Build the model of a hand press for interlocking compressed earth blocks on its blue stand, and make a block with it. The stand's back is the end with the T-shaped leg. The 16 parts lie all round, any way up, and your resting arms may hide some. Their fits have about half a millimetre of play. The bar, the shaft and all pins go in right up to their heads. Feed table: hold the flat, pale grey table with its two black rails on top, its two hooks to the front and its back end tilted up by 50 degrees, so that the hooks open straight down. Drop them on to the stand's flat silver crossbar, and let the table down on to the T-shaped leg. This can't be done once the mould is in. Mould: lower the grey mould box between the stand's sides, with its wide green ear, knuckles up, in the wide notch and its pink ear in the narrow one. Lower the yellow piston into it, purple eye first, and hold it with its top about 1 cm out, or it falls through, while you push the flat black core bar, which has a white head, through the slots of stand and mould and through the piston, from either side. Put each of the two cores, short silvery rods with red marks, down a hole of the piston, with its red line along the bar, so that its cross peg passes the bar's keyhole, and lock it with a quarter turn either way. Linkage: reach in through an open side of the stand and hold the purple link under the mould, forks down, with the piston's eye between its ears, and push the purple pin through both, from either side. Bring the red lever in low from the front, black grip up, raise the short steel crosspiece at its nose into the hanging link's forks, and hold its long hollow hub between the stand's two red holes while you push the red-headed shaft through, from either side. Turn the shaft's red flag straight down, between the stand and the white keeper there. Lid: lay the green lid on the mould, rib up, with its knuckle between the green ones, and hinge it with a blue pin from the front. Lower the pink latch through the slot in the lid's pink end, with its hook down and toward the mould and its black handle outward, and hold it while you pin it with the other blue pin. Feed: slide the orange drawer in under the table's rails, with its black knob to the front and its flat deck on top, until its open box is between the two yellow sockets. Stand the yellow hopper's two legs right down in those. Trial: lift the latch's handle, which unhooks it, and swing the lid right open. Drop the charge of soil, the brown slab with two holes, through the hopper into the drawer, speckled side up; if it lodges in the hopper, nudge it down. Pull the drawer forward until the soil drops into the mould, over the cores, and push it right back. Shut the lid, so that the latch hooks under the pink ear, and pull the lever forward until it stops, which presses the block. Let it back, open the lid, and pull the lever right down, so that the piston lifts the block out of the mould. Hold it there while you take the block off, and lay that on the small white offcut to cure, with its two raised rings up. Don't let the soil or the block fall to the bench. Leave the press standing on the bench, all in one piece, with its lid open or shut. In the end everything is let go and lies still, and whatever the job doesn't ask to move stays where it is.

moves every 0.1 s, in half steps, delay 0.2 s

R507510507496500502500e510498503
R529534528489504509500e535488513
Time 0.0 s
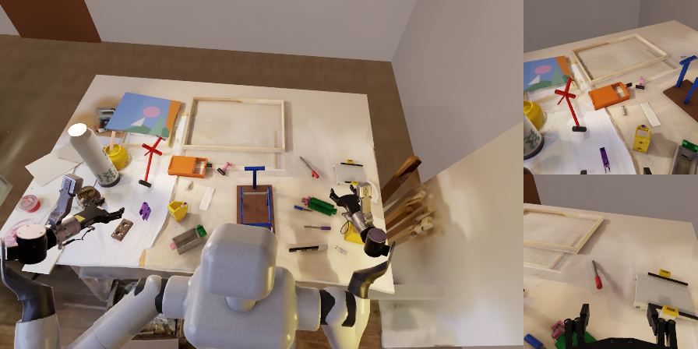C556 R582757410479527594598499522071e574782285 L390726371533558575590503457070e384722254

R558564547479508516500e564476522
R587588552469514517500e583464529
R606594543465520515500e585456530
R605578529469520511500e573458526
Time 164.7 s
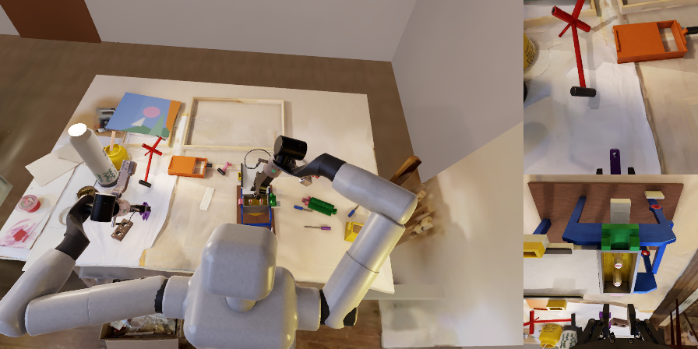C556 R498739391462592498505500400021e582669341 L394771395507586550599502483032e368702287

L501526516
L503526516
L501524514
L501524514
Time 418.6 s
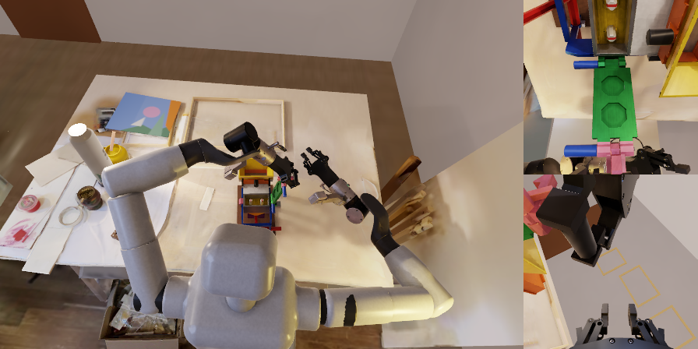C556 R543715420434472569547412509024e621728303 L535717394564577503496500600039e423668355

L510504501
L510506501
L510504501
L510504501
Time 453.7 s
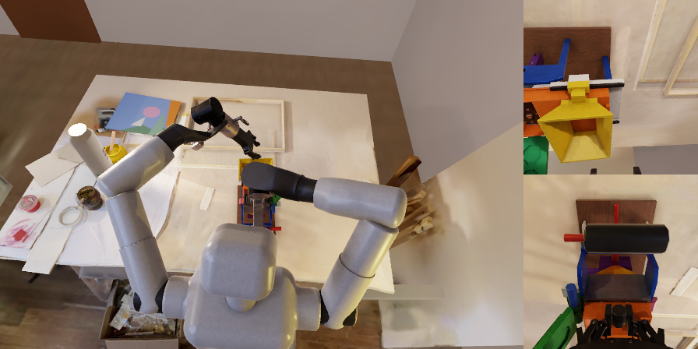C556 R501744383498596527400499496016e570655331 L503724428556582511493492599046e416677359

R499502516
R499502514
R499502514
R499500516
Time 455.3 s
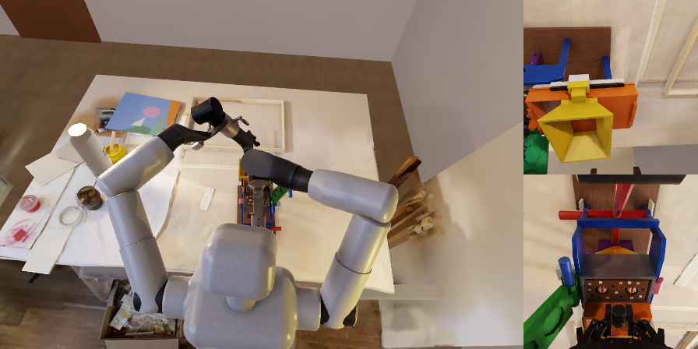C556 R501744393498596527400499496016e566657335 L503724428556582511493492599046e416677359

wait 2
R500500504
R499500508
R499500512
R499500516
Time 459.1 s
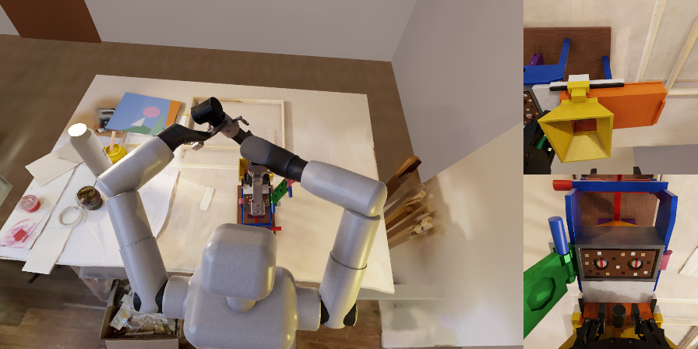C556 R501743404499596526400500496031e562659339 L503724428556582511493492599046e416677359

R497452490
R497458492
R497470494
R500484498e493488487
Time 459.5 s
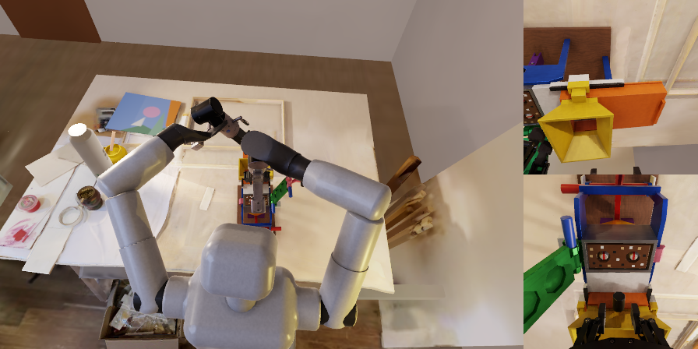C556 R501736402499596526400500496031e562657336 L503724428556582511493492599046e416677359

R498492500e491492491
R500496502
hold
hold
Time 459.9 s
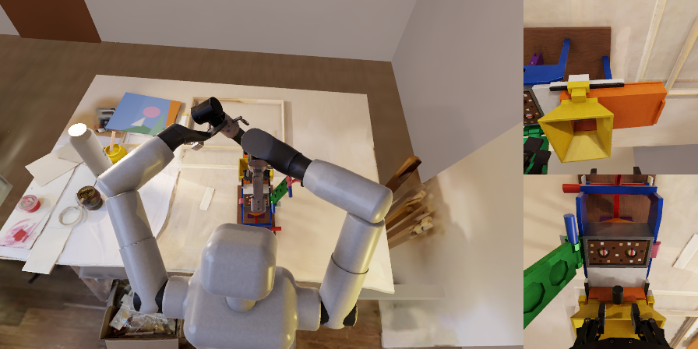C556 R501733401499596527400500496031e562655334 L503724428556582511493492599046e416677359

hold
R508488503 L500500500500500500510
R514480505502502500500 L500500500500500500510
R513482507 L500500500500500500507
R515482507502504502500
R519480506
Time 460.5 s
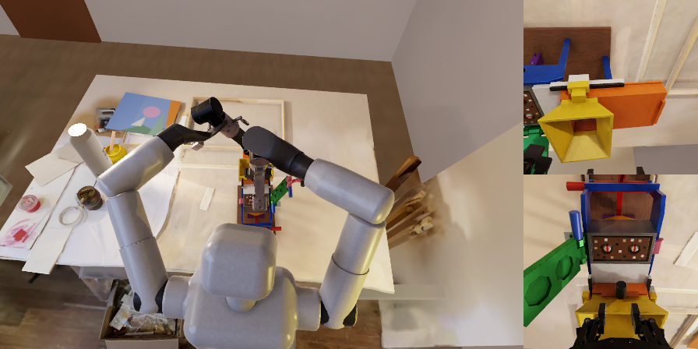C556 R502731402499596527400500496031e562655334 L503724428556582511493492599055e416677359

R523476508502504502500
R521478508504504504500
R521478508
R521478508502502502500
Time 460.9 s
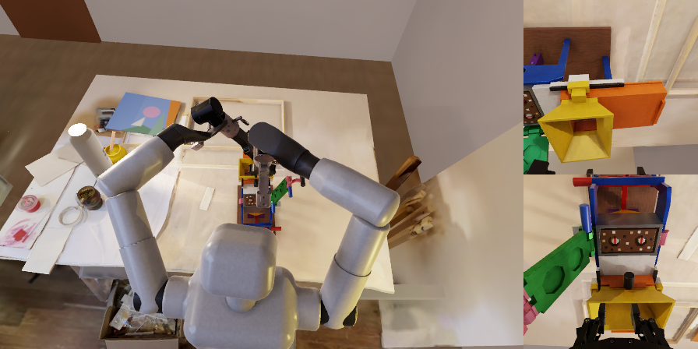C556 R506727403499596529400499499031e565654332 L503724428556582511493492599055e416677359

R514486505
R515488507502502502500 L502498500
R521486506504504502500 L502494498
R525482508 L504492496
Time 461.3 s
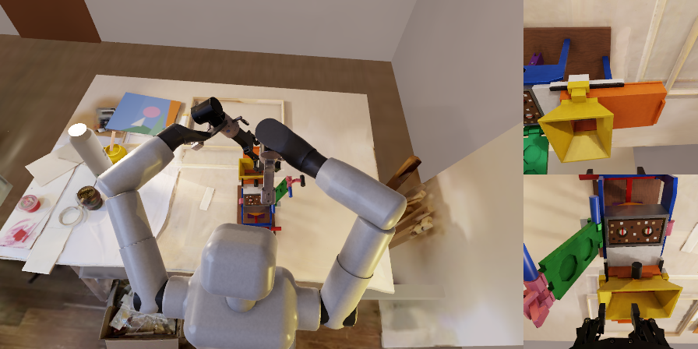C556 R509724405498595530400498500031e568654330 L503724428556582511493492599055e416677359

R525482508502504502500 L504490496e510486495
R525482510502504502500 L506490495e510486495
R525482510504504502500 L504492498
R525480510 L504492498
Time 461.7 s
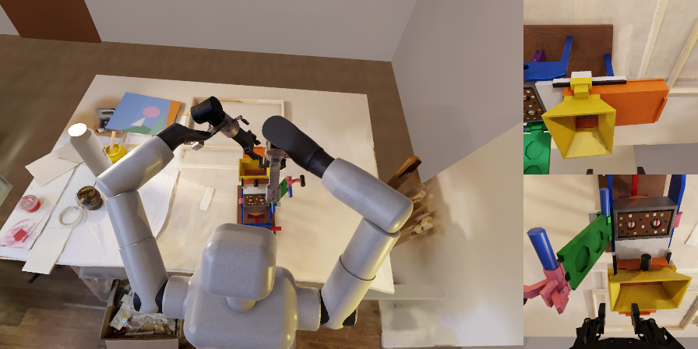C556 R513721406498595532400497502031e570654329 L504723427557582510493493599055e416676359

R519486506502502502500 L504494498
R519488506502504502500 L507488493498502500500
R523488508504504502500 L509482491
R525486510504504502500 L511478491
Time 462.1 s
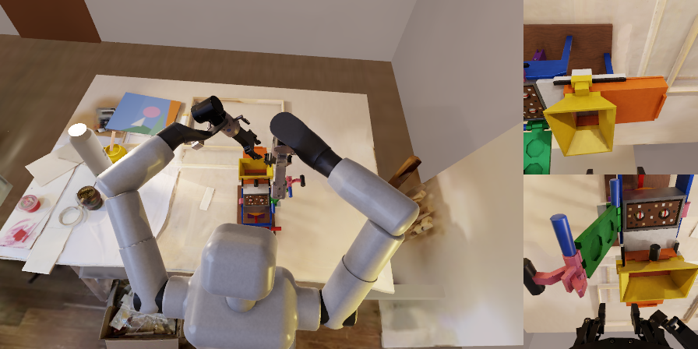C556 R517718407497594533400496504031e573654327 L504721426556582510493493599055e417675358

R525484510504504504500 L513478489
R527484510 L513478489500500498500
R527484510502504502500 L513478489
R527484510504504502500 L513480487
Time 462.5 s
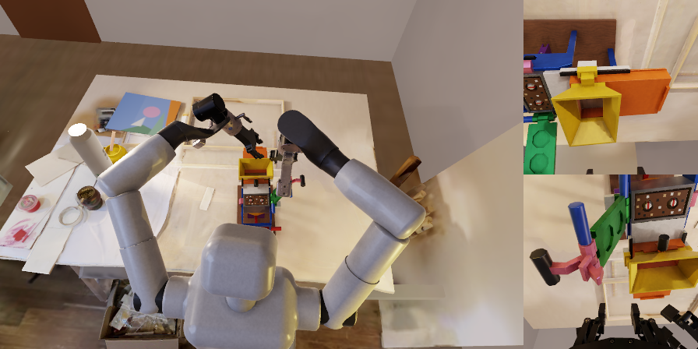C556 R522715409497593536400494506031e576654326 L506718425556582509493493600055e418674358

R519488506 L511484489
R521490506502502502500 L513484487
R523490508502504502500 L518484482500502498500
R529488511504504502500 L522482478
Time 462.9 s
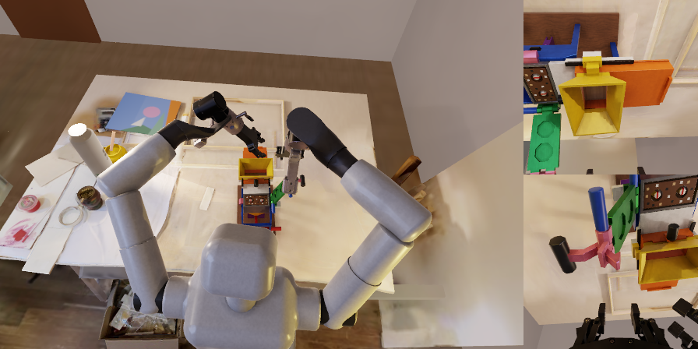C556 R527713411497593538401493508031e579654324 L507715423557582509493494600055e419672357

R529488511504504502500e524510498 L520484478e509484489
R527488510504504504500 L520482478498502498500e511482489
R525490510502504504500 L516484482
R525490510502504504500 L516484482
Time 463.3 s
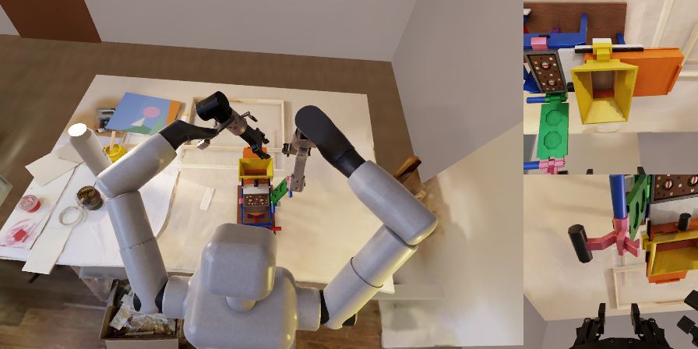C556 R532710413497592540401492510031e582656323 L511711419559581508494495600055e419671356

R525492510 L518486480
R525496508502504502500 L522488476500502498500
R523498508 L524492476
R523498508504504502500 L522492476
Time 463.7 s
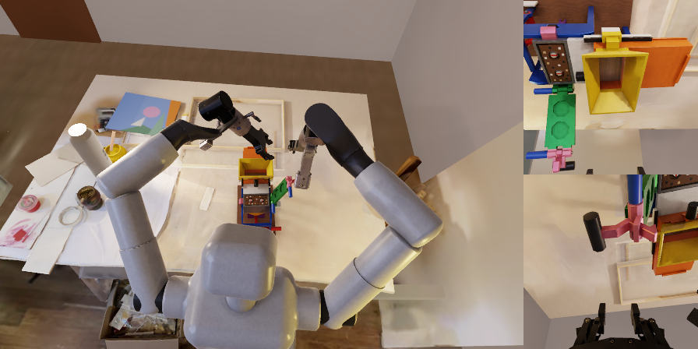C556 R537709414496591542401490512031e585657323 L514709416559580508494495600055e421669355

R523496508 L522490476500502498500
R523496508502502502500 L524490474
R521496508502502502500 L522492476
R514498505e516512503 L514494483
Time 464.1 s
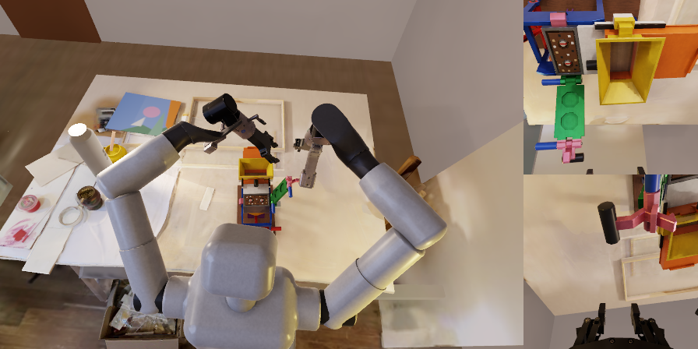C556 R541708416496590544402489514031e587658322 L518707411560579507494496600055e421668354

R508500503502502502500e514512503 L516498482498502500500
R506504503 L520500478
R506504503 L524502474498502498500
R506504503 L522502474
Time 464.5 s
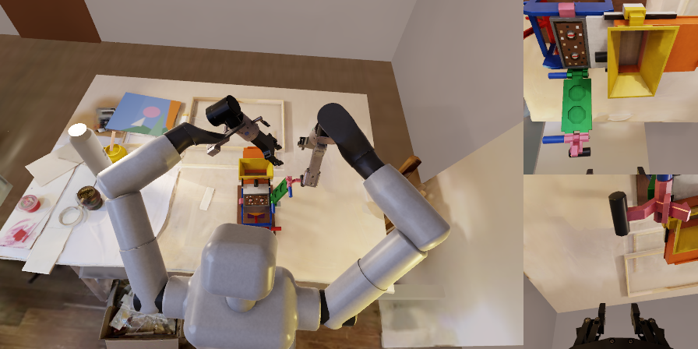C556 R544707417496589545402488515031e589659322 L521706409561579506494496600055e421667354

R508504503500502502500 L522504476
R508502503 L522504476500502498500
R508504503 L522504474
R506504501 L512502483e505488491
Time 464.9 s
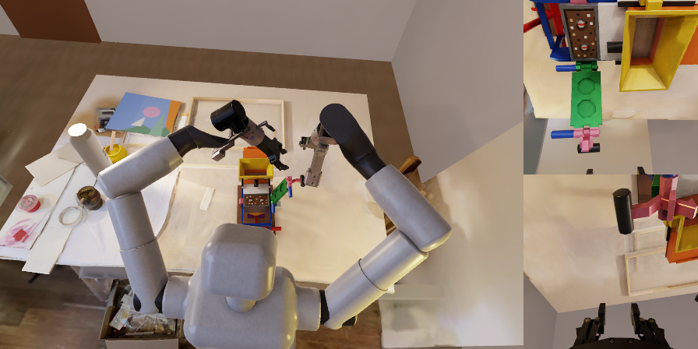C556 R545707417496589545402487516031e590660322 L525706404562578505495497600055e422667354

R504504502 L511506487e505488491
L511510489500500500500
L513514485
L511512485
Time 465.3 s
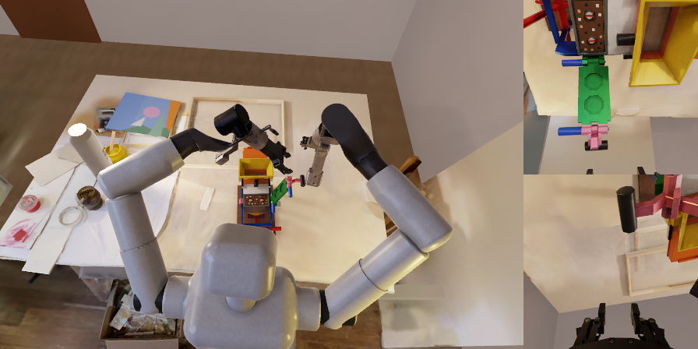C556 R546708418496589546402487516031e591660322 L528707401563578505495498600055e422666353

L511510487
L509508489
L509508489498502498500
L509508487
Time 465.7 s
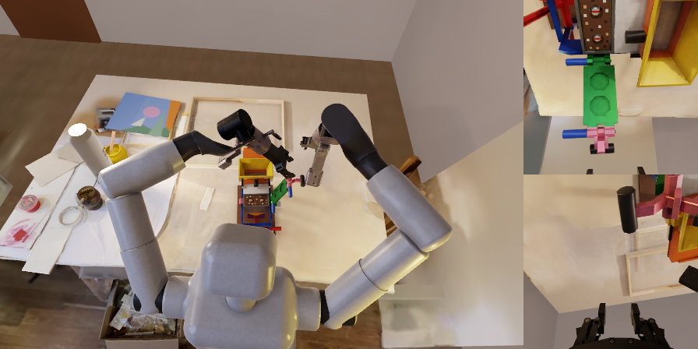C556 R546708418496589545402487516031e591660322 L530709399563578504496498600055e422666353

L507506491e505490491
L507504491e505488491
L504506496
L505506493
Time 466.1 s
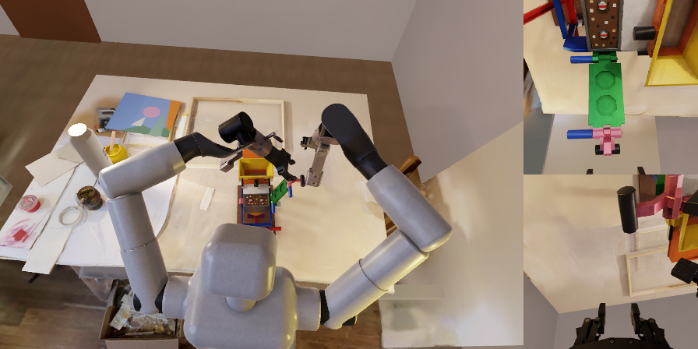C556 R546708418496589545402487516031e591661322 L532710397564577503496499600055e422666353

L504504496
L503506494
L505506493
L505506493
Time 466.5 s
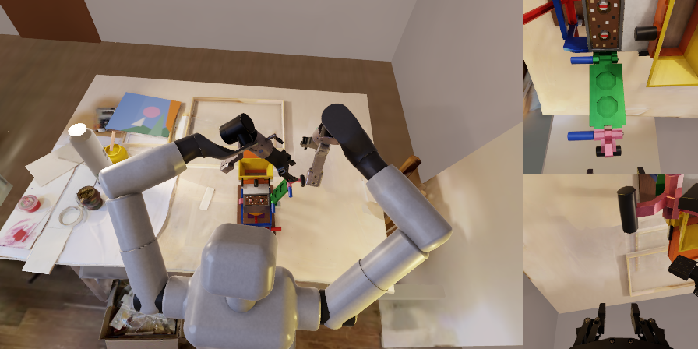C556 R546708418495589545402487516031e591661322 L532711396564577503496499600055e423666353

L505506493
L505508493
L505506493
L505506493
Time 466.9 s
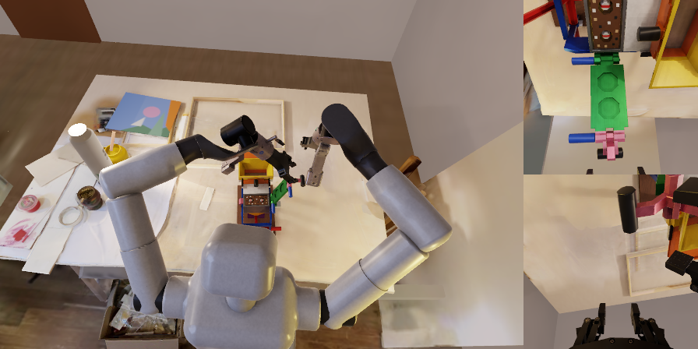C556 R546708418495589545402487516031e591661322 L533712396564577504496499600055e423666353

L507506493
L507508493
L505506493
L503502494
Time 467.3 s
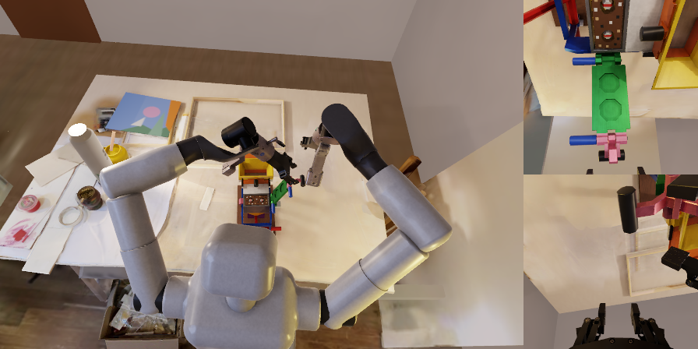C556 R546708418495589545402487516031e591661322 L533713395564577504496499600055e423666353

L502500496
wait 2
L506504497
L510508499
L514514499
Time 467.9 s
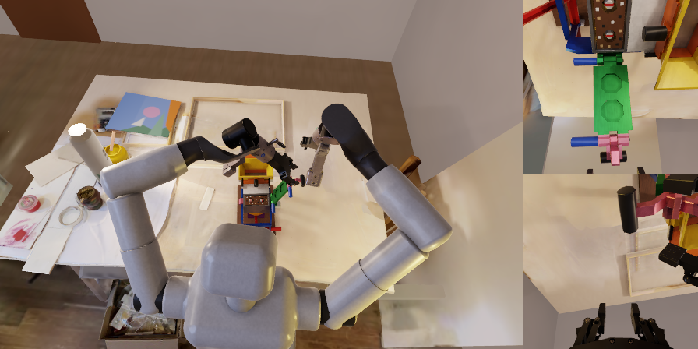C556 R546708418495589545402487516031e591661322 L533713395564577503496499600055e423666353

L514516499
L512514499
L512512497
L512512497
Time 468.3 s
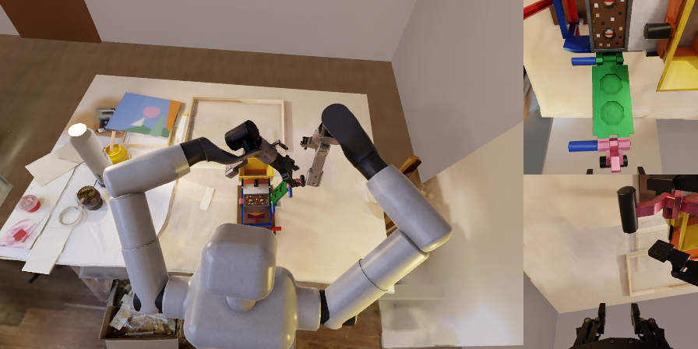C556 R546708418495589545402487516031e591661322 L535716395564577503496499600055e424667354

L512512497
L510510497
L508510497
L508508499
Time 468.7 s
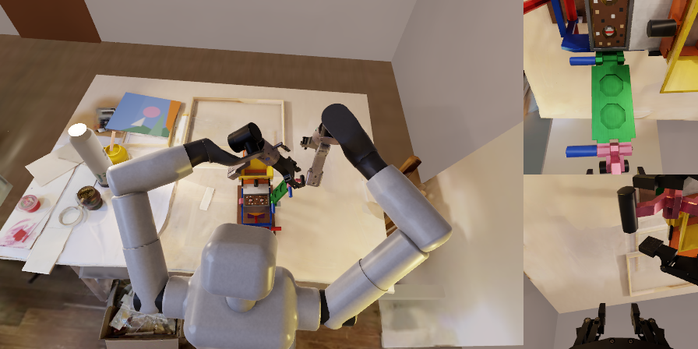C556 R546708418495589545402487516031e591661322 L537718395564577503496499600055e425668355

L508508497
L508508497
L506504499
L506504499
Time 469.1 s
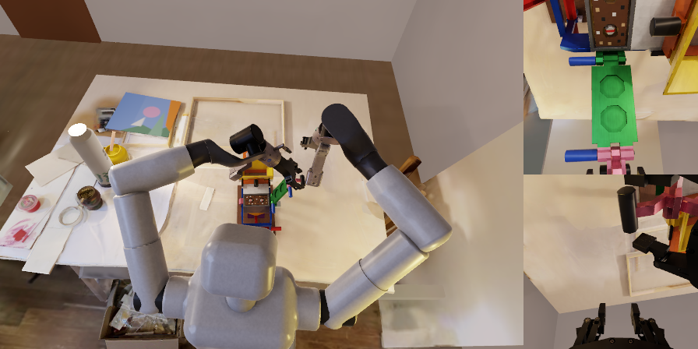C556 R546708418495589545402487516031e591661322 L538719395564577503496499600055e426668356

L506506499
L506506499
L506506499
L508506499
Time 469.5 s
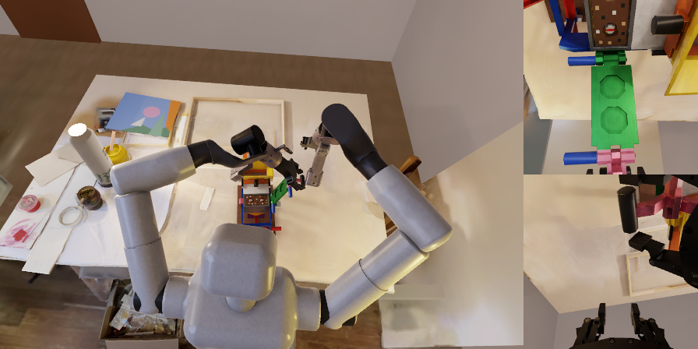C556 R546708418495589545402487516031e591661322 L539720395563577503496499600055e427668356

L508508499
L506504499
L504504500498500498495
L506504499498500498495
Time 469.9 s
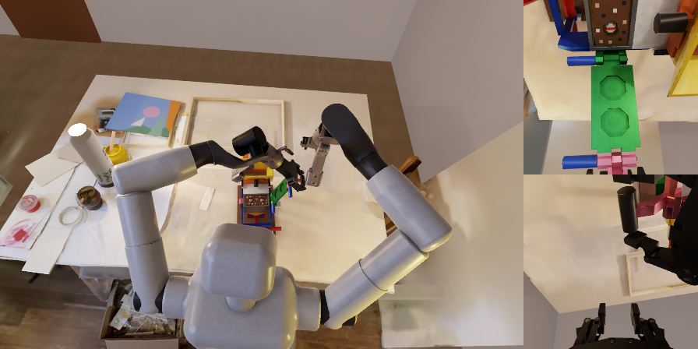C556 R546708418495589545402487516031e591661322 L540721395563577503496499600055e428669357

L504504502
hold
hold
L502500500502500500477
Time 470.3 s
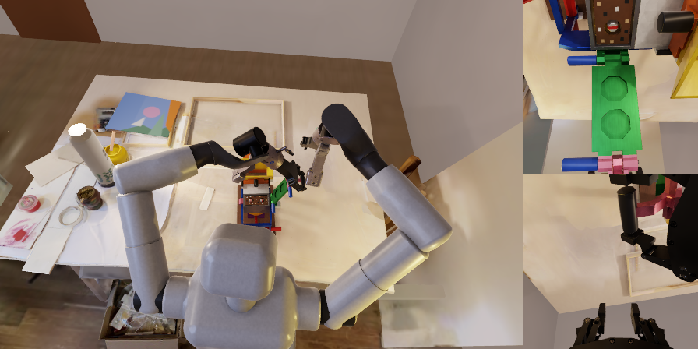C556 R546708418495589545402487516031e591661322 L541722394564577502496500600051e428669357

L502500500502500500477
L502500498500500500484
L502500498500500500490
L502500498500500500490
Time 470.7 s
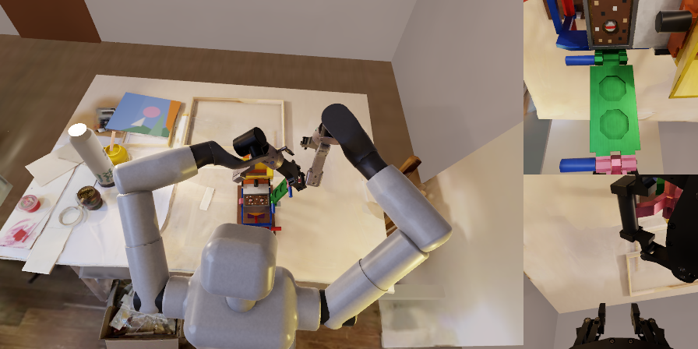C556 R546708418495589545402487516031e591661322 L541722395564577503496499600040e428669357

L502500498500500500490
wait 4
L496496496
L492490497
L482482498
L476478500
